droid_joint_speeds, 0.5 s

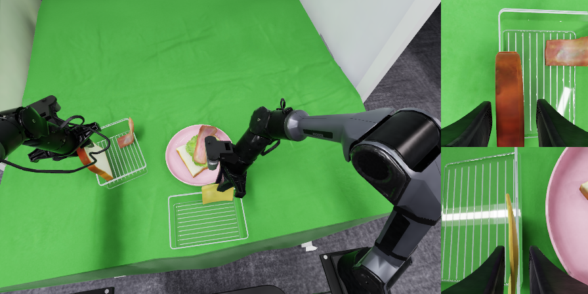R joints 29 112 -62 45 49 -88, 249 -38 70, -22 51 -83, 96 -2 -26, 19. L joints 3 100 -64 -5 39 -15, 391 304 125, 34 -3 -94, 30 -95 13, 35. Camera 11 1 692, 49 -8 -87, -17 -99 0

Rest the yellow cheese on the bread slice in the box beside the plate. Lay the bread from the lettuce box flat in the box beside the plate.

[0.00, -0.01, 0.00, 0.00, -0.01, 0.00, 1.00, 0.00, 0.00, 0.00, -0.01, 0.01, 0.02, 0.83]
